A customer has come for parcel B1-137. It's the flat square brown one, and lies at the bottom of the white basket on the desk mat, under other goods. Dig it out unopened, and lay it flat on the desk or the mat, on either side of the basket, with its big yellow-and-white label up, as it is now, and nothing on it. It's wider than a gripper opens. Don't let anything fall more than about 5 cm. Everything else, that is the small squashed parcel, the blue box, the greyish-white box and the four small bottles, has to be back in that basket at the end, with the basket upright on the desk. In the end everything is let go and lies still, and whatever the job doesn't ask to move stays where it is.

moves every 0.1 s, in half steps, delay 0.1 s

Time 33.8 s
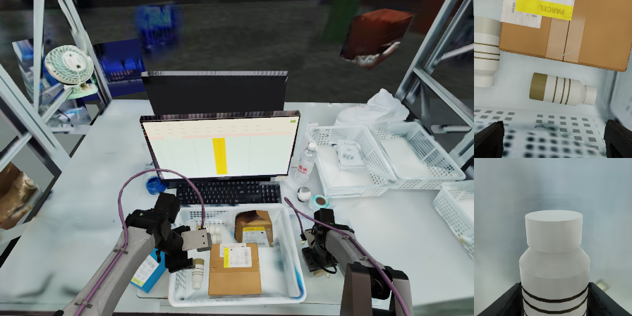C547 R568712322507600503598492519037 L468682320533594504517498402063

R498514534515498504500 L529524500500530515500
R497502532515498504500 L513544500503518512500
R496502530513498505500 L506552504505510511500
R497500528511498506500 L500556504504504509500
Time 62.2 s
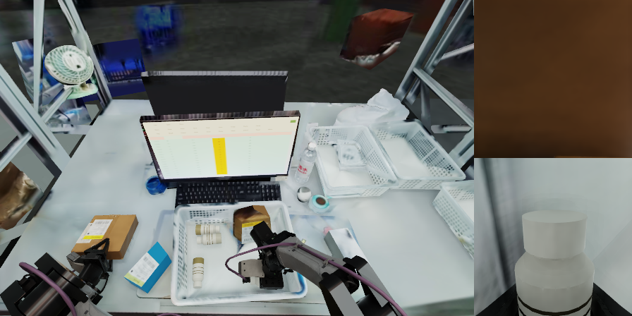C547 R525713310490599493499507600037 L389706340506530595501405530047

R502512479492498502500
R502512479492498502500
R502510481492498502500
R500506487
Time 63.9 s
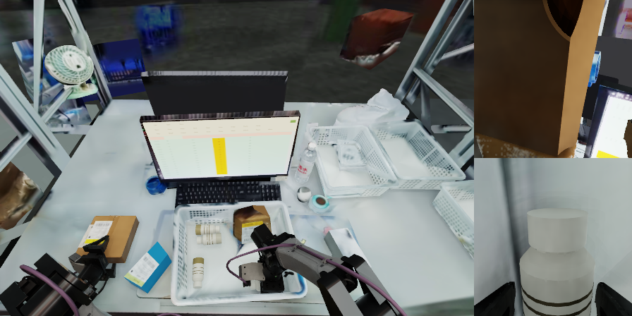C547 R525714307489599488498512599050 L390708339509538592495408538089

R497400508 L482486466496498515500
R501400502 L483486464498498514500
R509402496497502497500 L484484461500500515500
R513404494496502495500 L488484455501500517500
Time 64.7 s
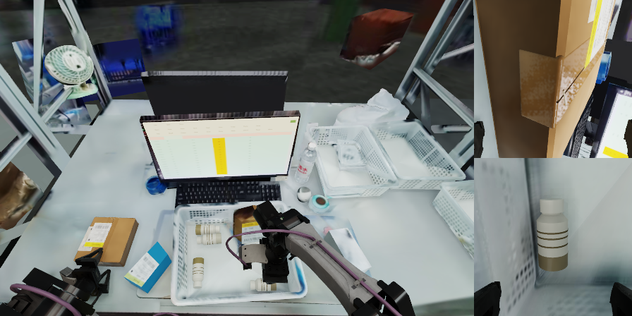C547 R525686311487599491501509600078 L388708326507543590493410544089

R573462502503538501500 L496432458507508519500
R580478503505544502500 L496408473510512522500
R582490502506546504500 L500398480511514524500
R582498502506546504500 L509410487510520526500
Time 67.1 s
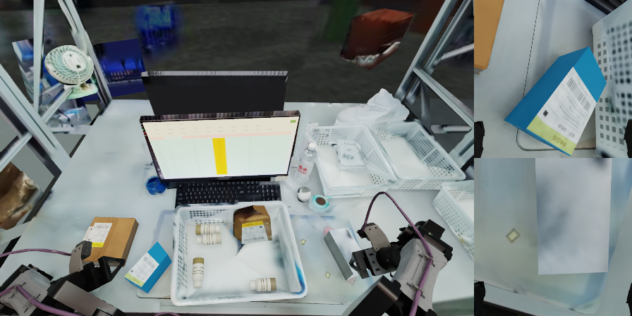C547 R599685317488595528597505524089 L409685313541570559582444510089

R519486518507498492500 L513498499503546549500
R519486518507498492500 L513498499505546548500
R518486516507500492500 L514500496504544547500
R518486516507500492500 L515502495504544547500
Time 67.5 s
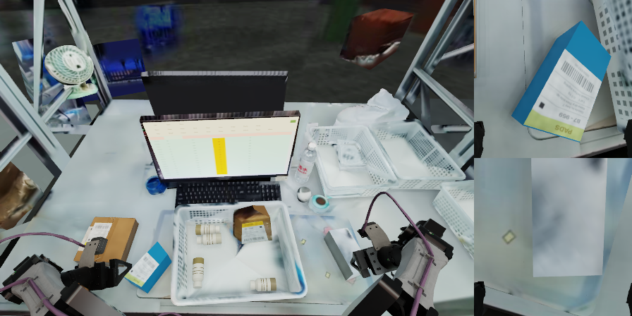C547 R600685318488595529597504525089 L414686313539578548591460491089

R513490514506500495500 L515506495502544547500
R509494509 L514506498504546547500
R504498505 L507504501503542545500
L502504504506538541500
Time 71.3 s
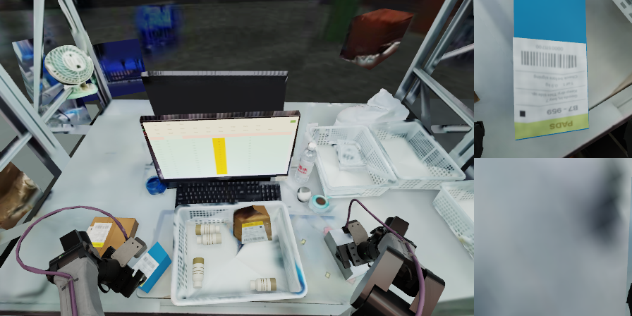C547 R599707332490594534597501525089 L424691312523593528583497444089

R496514491495502498495 L508568542504496505500
R495514489495502498495 L499564542508494507500
R494512492496502500490 L491558537509492509500
R495508494496502500490 L494560529505492506500
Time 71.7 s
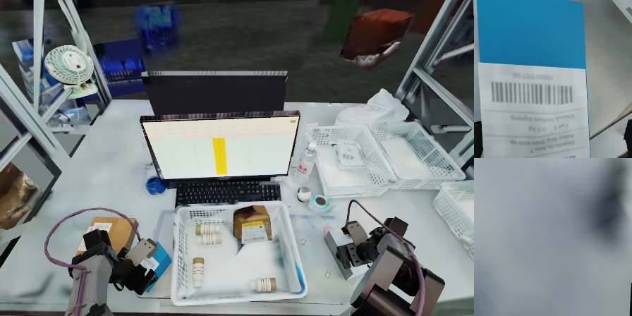C547 R599708331491594533597501525083 L428702316525593527582495443089

R499502498497502499490 L489544525505494506500
R499502498500500500490 L487530524506494508500
R499476498500500500490 L484516518506494508500
R502448499500500500490 L486510513506496508500
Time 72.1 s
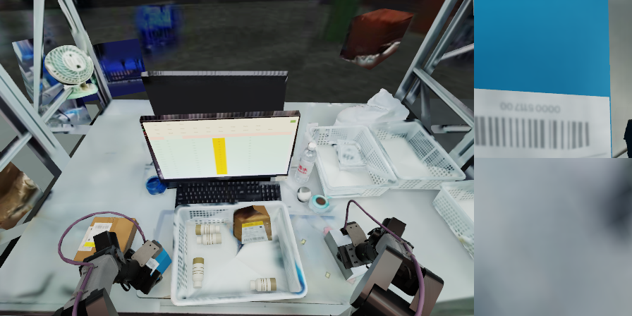C547 R599709331491594532597501524069 L429709318525593527582495444089

R502418499500500500490 L486506508503496507500
R504392505504500498490 L488506503503496505500
R506380508507500497490 L489506501500496504500
R503380505505500497495 L491506500500498504495
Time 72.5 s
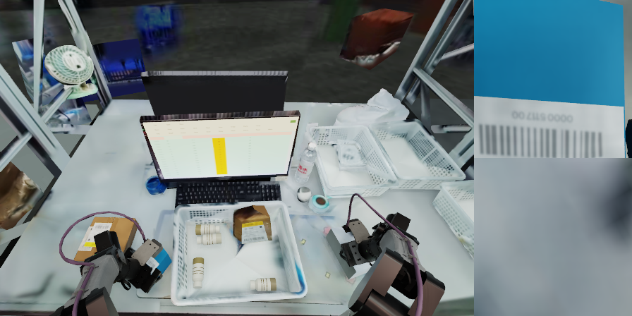C547 R599701331491595530597502524064 L429709319523593529583497444089

R495384498503500501495 L491504500500498504495
R493386494501500502495 L494504501499498503490
R490412493503500501505 L496502500501498502490
R481410493503496501500 L497502499500498500490
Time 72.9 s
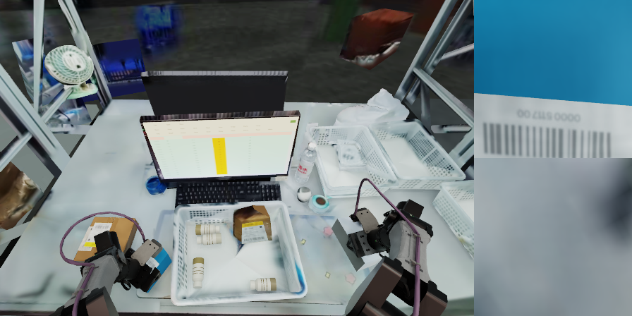C547 R600687332492595530597501524065 L428710319522593529583498445080

R472406493503492501500 L500500500500500500490
R474408496504492500500 L500498500500500500490
R455416499506482499500 L500498500500500500490
R432430496506472499500 L500498500500500500490
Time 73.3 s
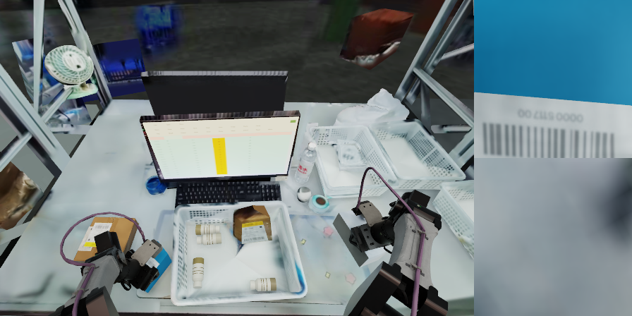C547 R598678332490595529597502526065 L428710319521593529583498445066

R410446495504462500500 L502476499500500500490
R402454497506456499500 L500454500500500500490
R421462496509464500500 L499446503502500499490
R425470495509466500500 L498422510504500500495
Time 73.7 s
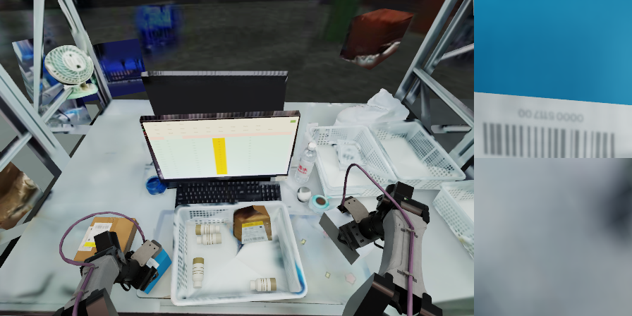C547 R586673332486595526590502543065 L428709318522594527583497445061

R424478493507466501500 L498408510505500502495
R421480495506464504500 L500402509504500500495
R421480495506464504500 L503398503504500498505
R422480494506466504500 L505400497
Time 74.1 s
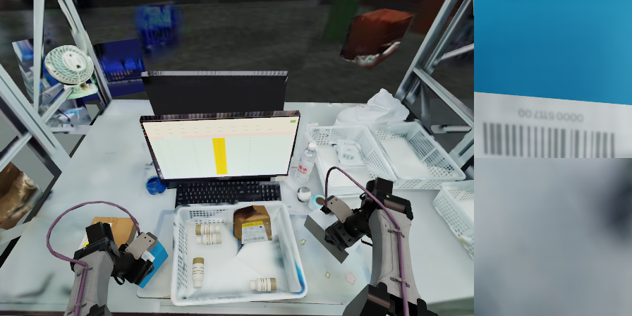C547 R575672332482595524582501558065 L427697320520593529584499445061

R418480494506466504500 L508396494
R440480494507474506500 L508422494
R438480493507472506500 L517424494501500497500
R427480494507468506500 L527420492501496497500
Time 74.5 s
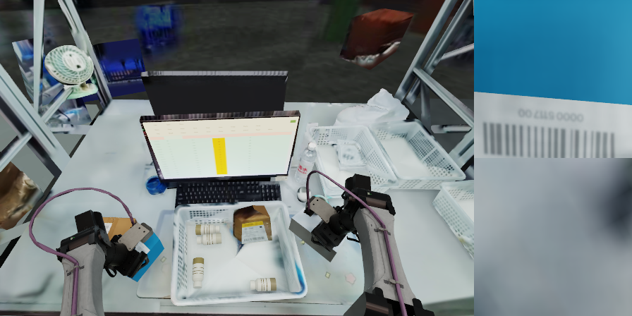C547 R564672333478596520572501570065 L427684321520593529584499445061

R424480493507468506500 L526420495502494499500
R415480493507464506500 L546426499504488500500
R416480490507464506500 L566442496504480500500
R426480492507468506500 L565456497504478498500
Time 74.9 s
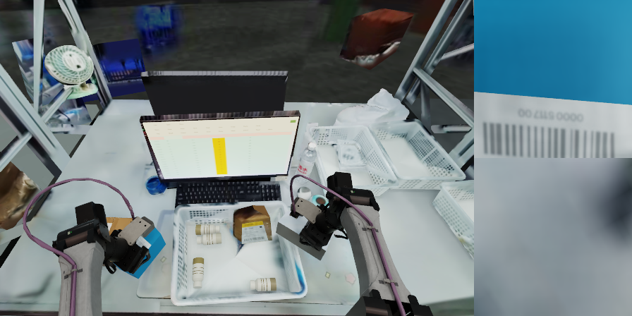C547 R553672333475595516559501581065 L432675320519594529585499447061

R429480493505468506500 L565466499504470498500
R432480496505470506500 L565476503504464498500
R425480499505468506500 L576482507504460500500
R444478502505476506500 L549484511508464498500
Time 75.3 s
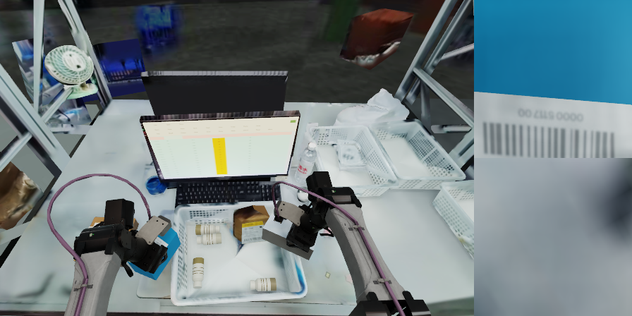C547 R542672331473596512544502590065 L445672318517595528588498453061

R446474507506476508500 L543488513509460500500
R442472507508474507500 L548488518510456502500
R426472507506468508500 L574486517512460501500
R440476503506474508500 L550486519513464499500
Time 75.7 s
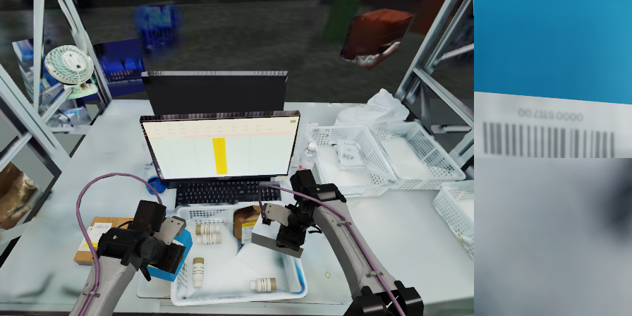C547 R534673332472596508533502595065 L456672317512595528593499464061

R448482506506478508500 L545484526513458499500
R450486505506478508500 L553482529514456498500
R441490505506474508500 L577478529515458500500
R449486508507478510500 L558472531518466496500
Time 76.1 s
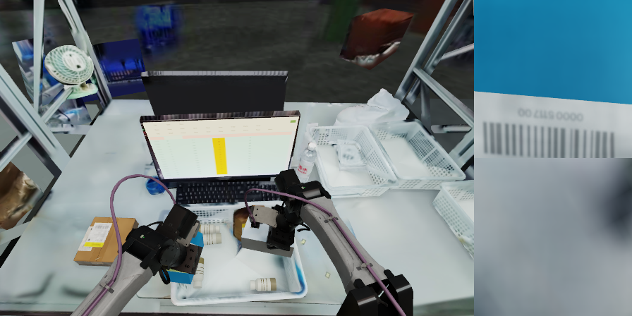C547 R526674331472596503521504598065 L466674315506596527597501476061

R461502511509482509500 L555476534520462495500
R466518513509486511500 L558484531520460495500
R467526511507486510500 L563488526518464496500
R476550505504488509500 L556506525517470494500
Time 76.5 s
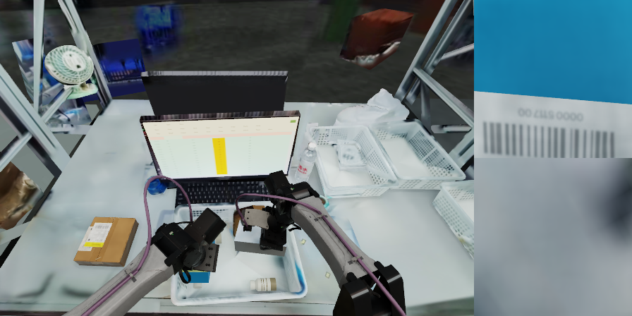C547 R521677331471596502514502599065 L477675316500596528599503488061

R484562508504492509500 L539518528517472494500
R486560508505494511500 L530524526517478494500
R486554513507494510500 L519548522514484498500
R487550519509496511500 L511564519513490499500
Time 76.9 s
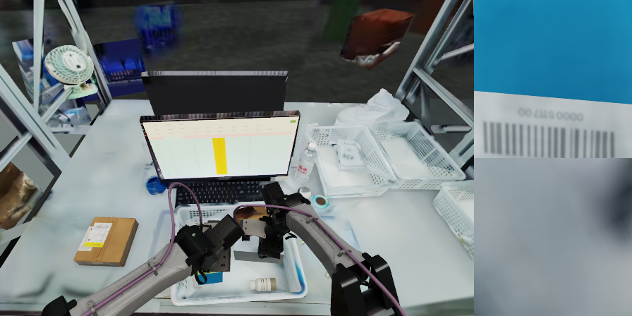C547 R521690330472596498511505599065 L483680316498595530600502499061

R487542519509496511500 L507562521514492498500
R490544518508496512500 L511564524514496498500
R490542518508496512500 L516558526517498494500
R490530516508496512500 L517542527517498494500
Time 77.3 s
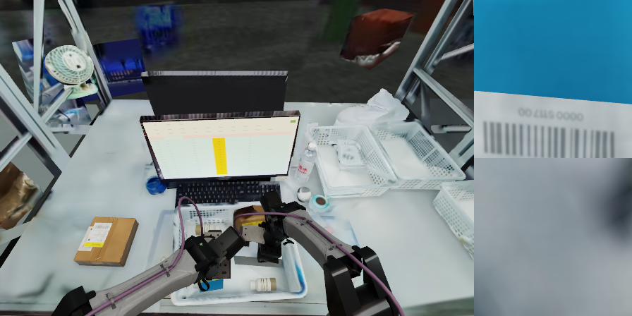C547 R521700330472596499510504599065 L482693315496596529600504502061

R490524516507496510500 L516534526515498495500
R488516517508496512500 L517526527515498495500
R489516514507496510500 L516528526515498495500
R492508510504496509500 L510518522514500498500
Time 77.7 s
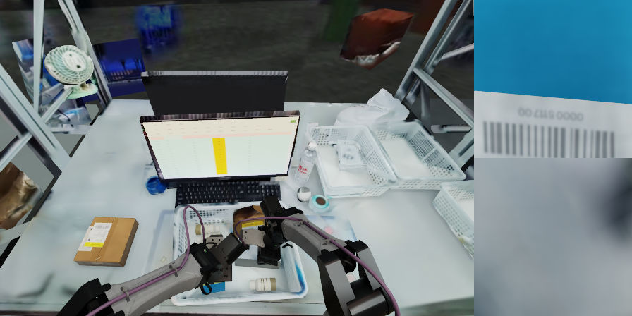C547 R521706331471596500510502599065 L483702316497595530600502502061

R491502509504496509500 L509512520513500499500
R491498509502498510500 L510508522513500499500
R494500505502498508500 L508510518513500499500
R495500503502498508500 L505512515512500501500
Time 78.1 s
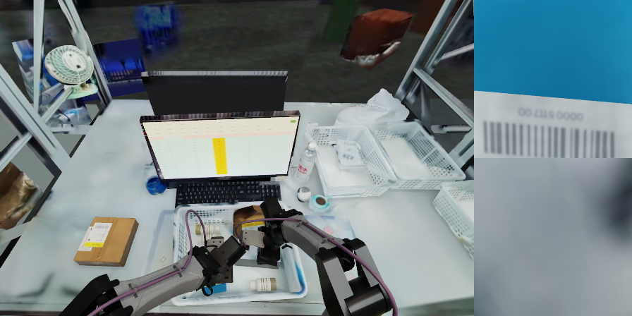C547 R521707331470595502509501600065 L484705316498595531600501502061

R495502503501498506500 L505510515512500501500
R495502503501498506500 L506508517512498501500
R496500502501498506500 L504508518512498501500
R496500502 L504502518512498501500
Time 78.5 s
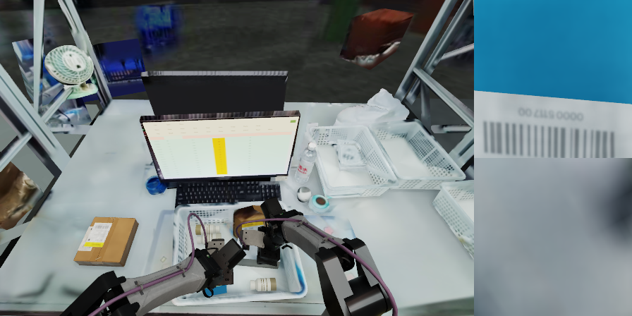C547 R521708332469595502510501600065 L484708316498595531600501502061

R496500502 L500500515510500502500
R496498502 L500498513508500503500
R496498500 L499498512508500503500
R496498500 L498498510508500503500
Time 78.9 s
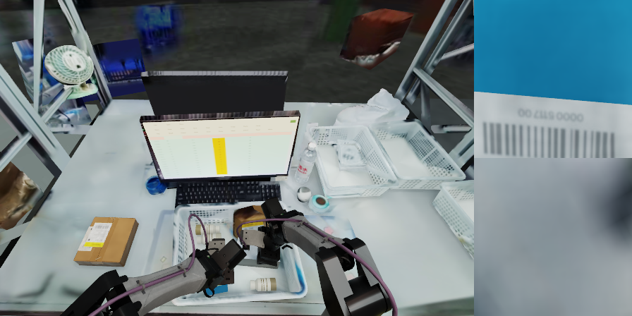C547 R521708332468595502509501600065 L485709317499594533600500503061

R496498500 L498498510508500503500
L498498510506500504500
L499496507
L501496506
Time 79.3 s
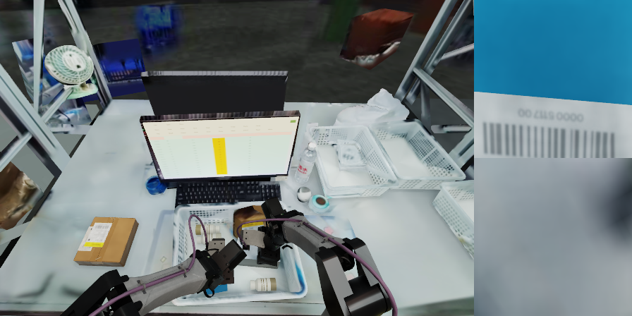C547 R521708332468595502509501600065 L484709317498594535600501503061

L502496504
L502496504
L503496503
L503496503
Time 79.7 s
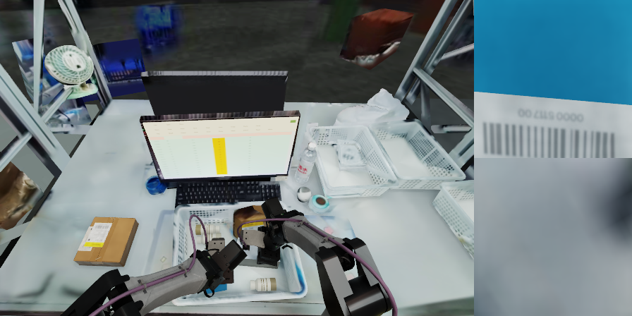C547 R520708332467594502509501600065 L484709318497593535600502503061

L503496503
L503496503
L503496501
L503496501
L503496503
L503498501
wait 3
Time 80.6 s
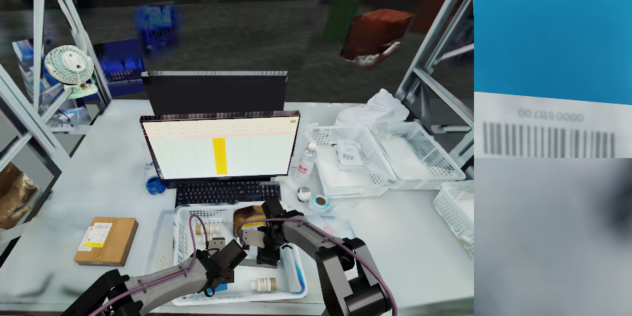C547 R520708332467594502509501600065 L484709318497593536600502503061

R503502501499500498521 L500502500499500498522
R503506501499500498521 L500506500499500498522
R504506500499500498514 L500506500499500498514
R506506499 L499506498
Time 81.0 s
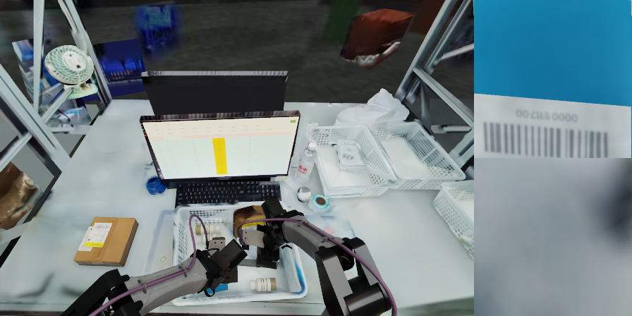C547 R519708332465594502508501600085 L485709319498593536600501503081

R513482500 L496484495
R522462499499500494500 L496460495
R531426501501500493500 L487426495498500501508
R538396502502500495500 L476404491496500502508
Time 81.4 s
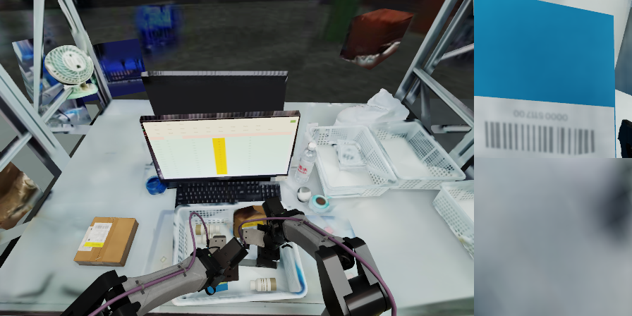C547 R520706332465593501509502600086 L486705319499593537600500503083

R550378499502500495500 L453398484495500504505
R559378489499498494500 L434402480491500509500
R565384479494498492500 L414412476487500510500
R566388472491496491500 L409414474485500511500
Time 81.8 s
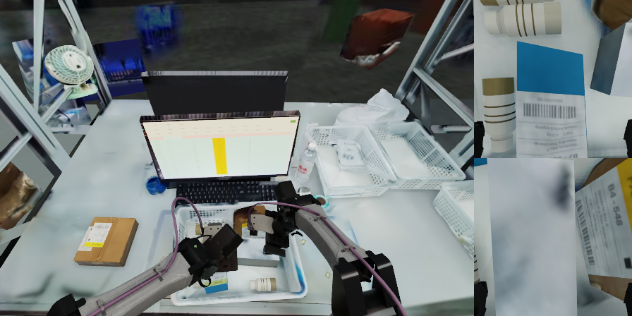C547 R526688336463593506511497599086 L483686321502591542600496503089

R562396467490494492500 L416424470484502509500
R557406465490494493500 L428432467484506509500
R544430462490494493500 L446458468484506508500
R533450463490494493500 L460476470485506505500
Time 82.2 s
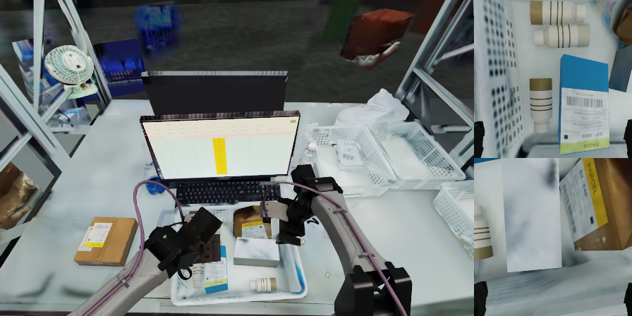C547 R534673338464593507511497599086 L472670321499591542600499505089

R521472464490494493500 L477496473485506505500
R513482472492496493500 L487504477487504501500
R512490477495498494500 L494508483491504500500
R510490484497498493500 L496508486492502497500
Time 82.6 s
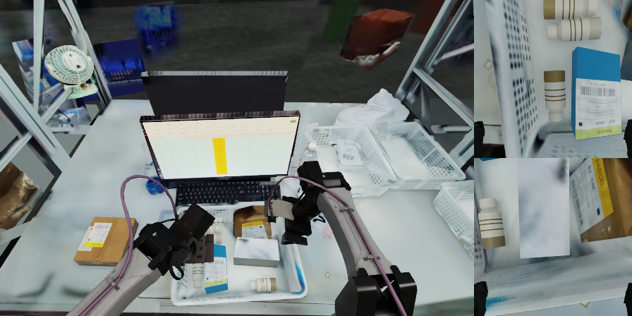C547 R536669335464593503509500600086 L468667319497592539600502503089

R511490486497498495500 L497506488492500497500
R511490486497498495500 L497506488494500496500
R510492489499500494500 L498506490
R510494493 L499504494
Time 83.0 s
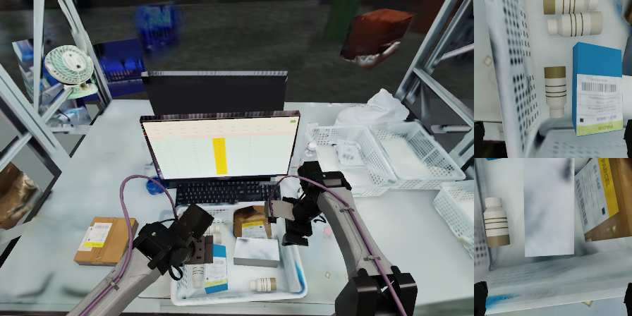C547 R536668334464593502508501600086 L468667319498593537600501502089

R509496496 L498506496
R506496499 L498508496
R504498500 L498508496
L499506498
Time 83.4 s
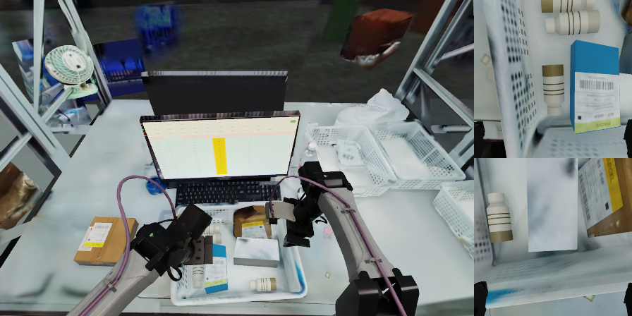C547 R537668333466594502508501600086 L468667318499593536600500502089

L497504499
hold
hold
hold
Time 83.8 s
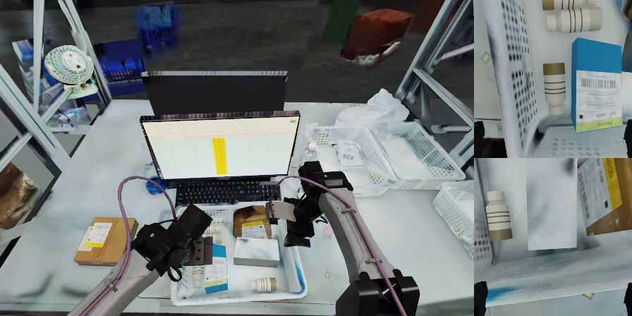C547 R537668333467594502508501600086 L468668318499593536600500502089

hold
hold
hold
hold
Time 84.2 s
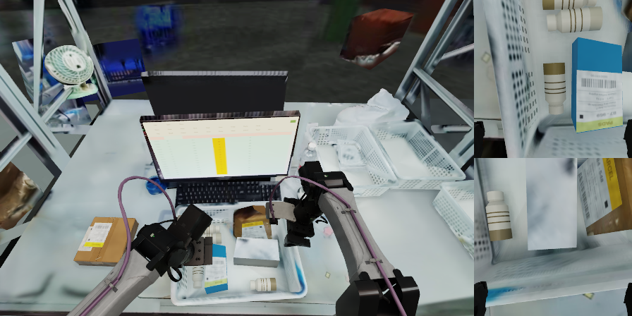C547 R537668333467594502508501600086 L468668318499593536600500502089

hold
hold
hold
hold
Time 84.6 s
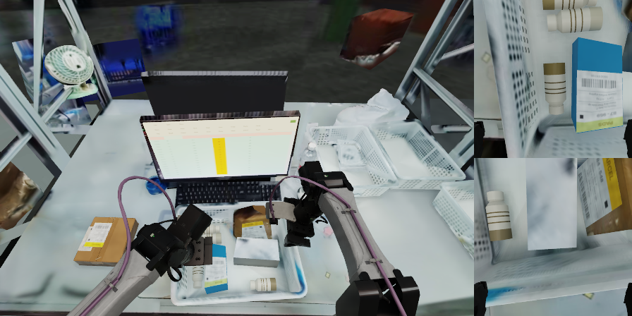C547 R537668333467594502508501600086 L468668318499593536600500502089

hold
hold
hold
hold
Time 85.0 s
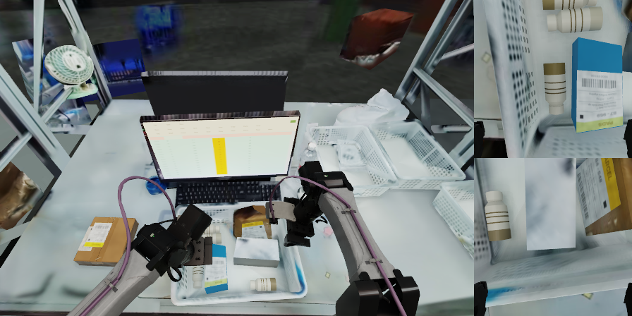C547 R537667333467594502508500600086 L468668318499593536600500502089

done
